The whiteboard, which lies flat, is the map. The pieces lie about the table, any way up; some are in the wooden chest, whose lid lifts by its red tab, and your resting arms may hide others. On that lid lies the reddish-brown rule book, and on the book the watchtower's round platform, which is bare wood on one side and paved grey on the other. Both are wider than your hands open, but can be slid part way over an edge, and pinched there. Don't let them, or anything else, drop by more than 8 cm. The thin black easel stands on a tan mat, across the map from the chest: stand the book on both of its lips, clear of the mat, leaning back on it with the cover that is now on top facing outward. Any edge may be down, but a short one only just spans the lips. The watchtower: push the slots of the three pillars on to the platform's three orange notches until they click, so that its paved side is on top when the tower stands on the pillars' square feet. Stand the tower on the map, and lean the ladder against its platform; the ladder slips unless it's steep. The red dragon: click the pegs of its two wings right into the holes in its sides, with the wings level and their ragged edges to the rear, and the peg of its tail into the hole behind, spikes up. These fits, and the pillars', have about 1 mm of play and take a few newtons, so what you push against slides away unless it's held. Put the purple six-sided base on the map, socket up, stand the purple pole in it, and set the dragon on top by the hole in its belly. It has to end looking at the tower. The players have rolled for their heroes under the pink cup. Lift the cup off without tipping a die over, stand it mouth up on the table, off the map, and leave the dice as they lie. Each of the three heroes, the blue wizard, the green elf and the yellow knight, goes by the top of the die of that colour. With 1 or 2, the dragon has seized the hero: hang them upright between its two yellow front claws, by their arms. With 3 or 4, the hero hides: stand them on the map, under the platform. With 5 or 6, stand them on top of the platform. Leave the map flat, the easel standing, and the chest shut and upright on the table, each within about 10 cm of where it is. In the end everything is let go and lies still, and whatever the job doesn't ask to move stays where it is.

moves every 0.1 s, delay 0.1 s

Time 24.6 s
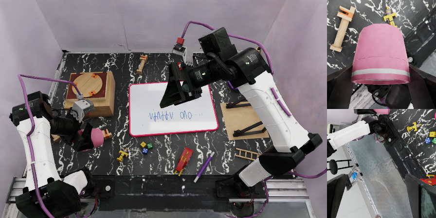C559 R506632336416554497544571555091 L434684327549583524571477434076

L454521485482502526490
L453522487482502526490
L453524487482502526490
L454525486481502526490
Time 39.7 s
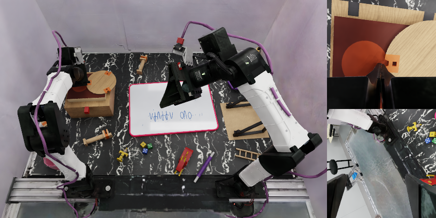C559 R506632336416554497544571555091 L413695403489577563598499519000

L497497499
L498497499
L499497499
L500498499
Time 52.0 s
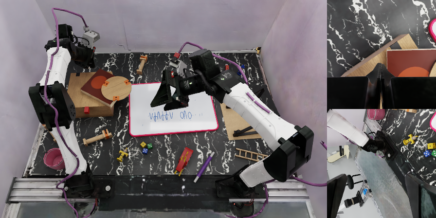C559 R498655348411546504545583534091 L422690424532576556587500450000

R476509531500509519488 L496498497
R476511533500510518488 L496497499
R476517535499510517491 L496497500
R477521535498511516489 L496496500
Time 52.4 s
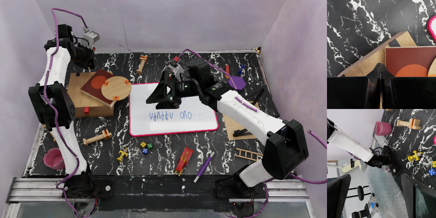C559 R491665356406533511535590525079 L422690423532577555586499450000

R477520536498512516490 L496497501
R477518535499512517492 L498498500
R478517535499512517500 L499500500
R478517534499512517500
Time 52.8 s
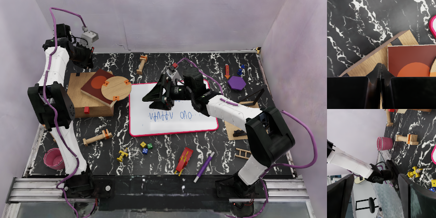C559 R487675364405526518529594516069 L421690423532577555586500449000

R478516532499512516500
R478516531499512516500
R479516530499512516500
R481514529499512516500
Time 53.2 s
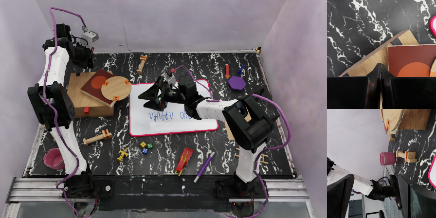C559 R480687374405517528519598506069 L421690423532577555586501449000

R485505523501510513500
R486497521502509513500
R487489519504508513500
R487488519505507512500
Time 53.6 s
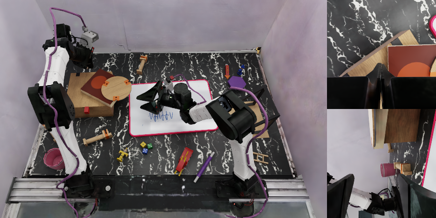C559 R477696379407512535512599499069 L421690423532577555586501449000

R488491518504506510500
R489491516504505509500
R490488514504505509500
R490488512504504508500
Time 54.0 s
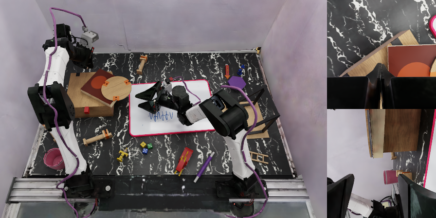C559 R475698382408509538508600497069 L421690423532577555586501449000

R491490511504504507500
R491490511504504507500
R491490511504504507500
R493489509504503506500
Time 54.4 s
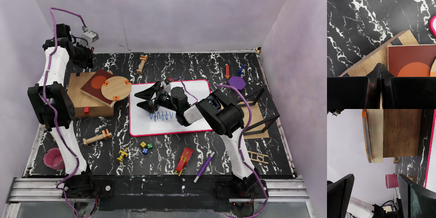C559 R474700384409506541505600496069 L421690423532577555586501449000

R494487507505502505500
R495485505505502504500
R495485505505502504500
R495485505505502504500
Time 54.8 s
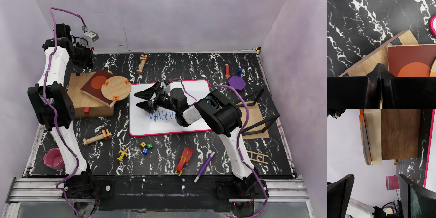C559 R473701385409505542504600495069 L421690423532577555586501449000

R495485505505501504500
R495487504505501504500
R497492502503501502500
R499498501
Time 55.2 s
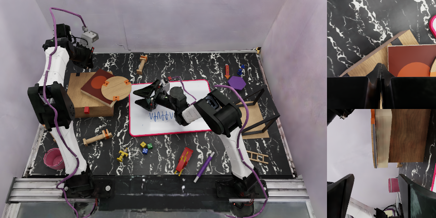C559 R472697386409501543500600499069 L421690423532577555586501449000

R500503500
R501503500
R501503500
R501503500
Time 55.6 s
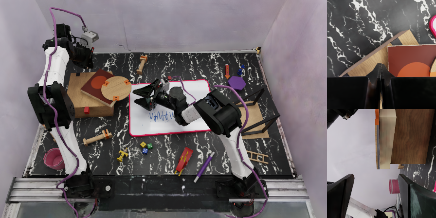C559 R472696386410500543500600500069 L421690423532577555586501449000

R501503500
R501503500
R501503500
R501503500
R501503500
R500503500
R500503500
R501503500
R501502500
R500502499
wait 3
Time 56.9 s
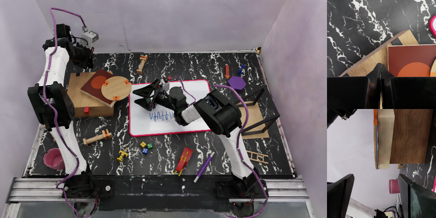C559 R472697386410501543500600499069 L421690423532577555586501449000

R495500502
R490500504
R484500507
R480496509
R478494509
R479493509
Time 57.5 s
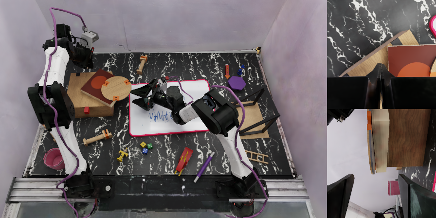C559 R468698388410502543501600498069 L421690423532577555586501449000

R481494509
R483495508
R486495507
R490495505
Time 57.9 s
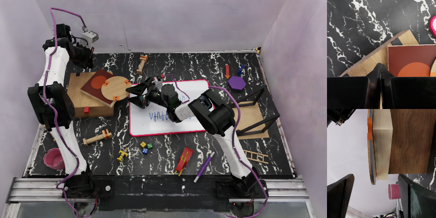C559 R463698390409502543501600498069 L421690423532577555586501449000

R490494505
R489494505502500502500
R487493505
R487493505
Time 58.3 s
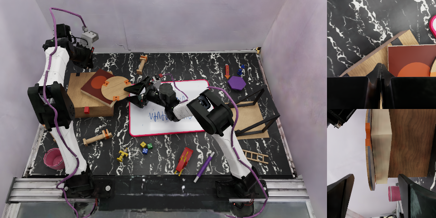C559 R461698391410502543501600498069 L421690423532577555586501449000

R490493503
R493491502
R495491502
R496492502
